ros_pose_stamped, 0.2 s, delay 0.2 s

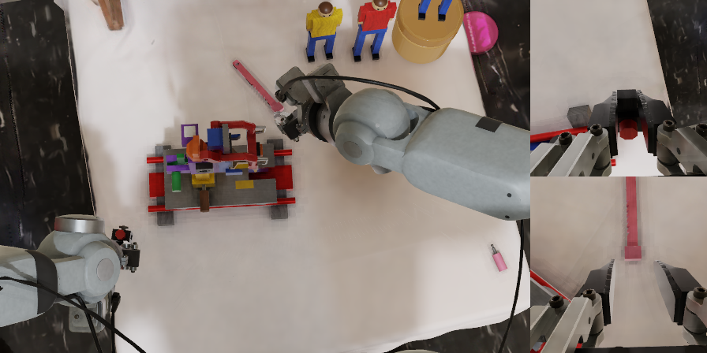R 520 -110 51, 43 21 -88, 44 -90 0, 35. L 366 194 59, 24 -8 -97, 32 95 1, 16. Camera 107 33 1359, 23 -6 -97, -25 -97 0
right_pose: {position: {x: 0.5197, y: -0.1095, z: 0.0505}, orientation: {x: -0.944, y: -0.218, z: -0.239, w: 0.057}}
right_gripper: {position: 0.0346}
left_pose: {position: {x: 0.3664, y: 0.1938, z: 0.0593}, orientation: {x: 0.163, y: 0.978, z: -0.018, w: 0.128}}
left_gripper: {position: 0.0157}

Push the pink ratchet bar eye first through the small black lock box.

right_pose: {position: {x: 0.5307, y: -0.1047, z: 0.0239}, orientation: {x: -0.947, y: -0.214, z: -0.235, w: 0.057}}
right_gripper: {position: 0.0333}
left_pose: {position: {x: 0.3664, y: 0.1939, z: 0.0593}, orientation: {x: 0.164, y: 0.978, z: -0.018, w: 0.128}}
left_gripper: {position: 0.0000}
